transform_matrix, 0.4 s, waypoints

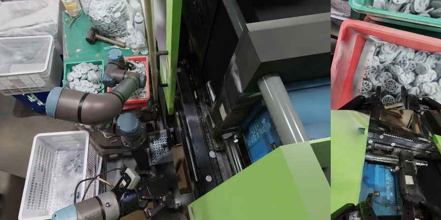R 116 -73 558, 84 22 -50, -26 97 0, 52. L 0 629 72, 4 0 -100, -8 100 0, 42. Camera 103 -173 1318, 8 43 -90, 98 -18 0
right matrix: -0.485 -0.257 0.836 0.116 -0.131 0.967 0.221 -0.073 -0.865 -0.002 -0.502 0.558; gripper: 0.052
left matrix: -0.996 -0.083 0.040 0.000 -0.083 0.997 0.000 0.629 -0.040 -0.003 -0.999 0.072; gripper: 0.042

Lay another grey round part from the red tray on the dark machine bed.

right matrix: -0.485 -0.257 0.836 0.116 -0.131 0.967 0.221 -0.073 -0.865 -0.002 -0.503 0.558
left matrix: -0.994 -0.102 0.030 -0.003 -0.102 0.995 0.001 0.632 -0.030 -0.002 -1.000 0.041
